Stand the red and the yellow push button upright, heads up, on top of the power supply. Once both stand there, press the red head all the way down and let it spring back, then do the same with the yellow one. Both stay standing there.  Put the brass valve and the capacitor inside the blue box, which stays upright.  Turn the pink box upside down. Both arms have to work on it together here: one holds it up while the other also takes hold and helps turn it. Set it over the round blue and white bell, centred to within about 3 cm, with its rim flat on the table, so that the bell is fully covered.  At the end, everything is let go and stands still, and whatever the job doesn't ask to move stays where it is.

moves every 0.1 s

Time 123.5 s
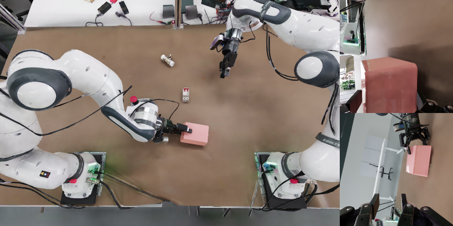C571 R558684358477524406483594528037e623625330 L515727296586549483452587507084e404595306

L485492506502500505500
L479488506502500504500
L472471506
L465455506
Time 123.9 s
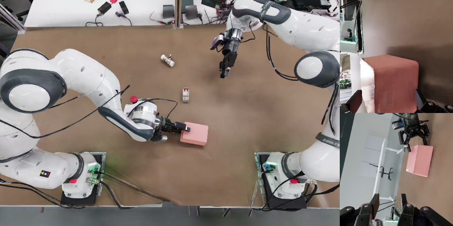C571 R558684358477524406483594528037e623625330 L512724298584551485449586506084e401591302

L460441506
L454435505
L456440503502502501500
L459448500502502501500
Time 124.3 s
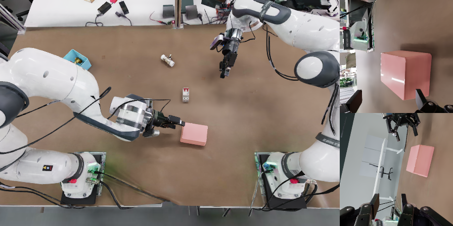C571 R558684358477524406484594528037e623625330 L504707301585551485449586505084e392577288

L466463497502503501500
L474473495502503502500
L483483495502503501500
L490489496501503501500
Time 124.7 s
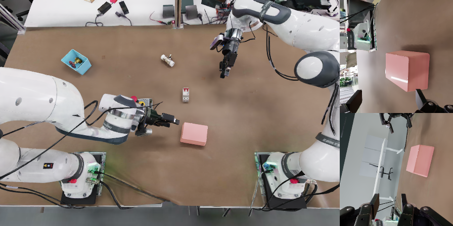C571 R558684358477524406484594528037e623625330 L497700301584553487448585507084e390570271

L494493497501503500500
L496494498500503499500
L497494498500503499500
L498494498500503499500
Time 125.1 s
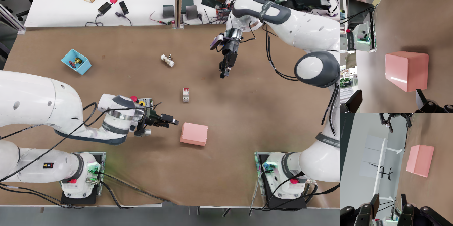C571 R558684358477524406484594528037e623625330 L496700300584553486448585507084e390569269

L498494499
L498495500
L498497500
L498498500
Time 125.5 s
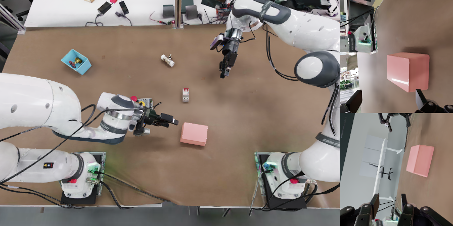C571 R558684358477524406484595528037e623625330 L496699300584552484448585508084e390569267

hold
hold
hold
hold
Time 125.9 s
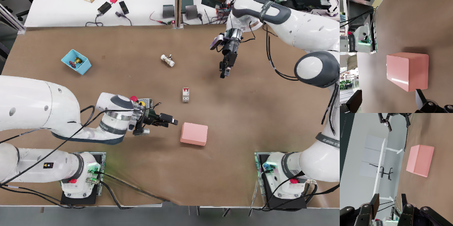C571 R558684358477524406484594528037e623625330 L495698300584553485448585509084e389569266

hold
hold
hold
hold
L502501499
L502501499
L502501499
L502501499
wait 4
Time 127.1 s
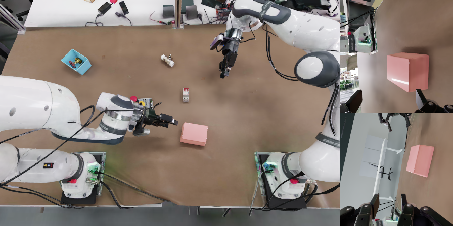C571 R558684358477524406484594528037e623625330 L496698300584553485448585509084e390569266

hold
hold
hold
hold
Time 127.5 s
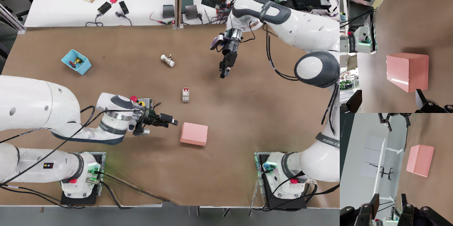C571 R558684358477524406484594528037e623625330 L496699300584552484448585508084e390569266

done
